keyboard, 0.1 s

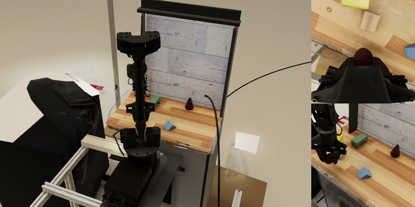R -49 668 852, 0 100 -4, 99 1 11, 30. Camera 723, 0 58 81, 100 0 0

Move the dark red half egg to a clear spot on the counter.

> d26 r3 k1 q7 x11
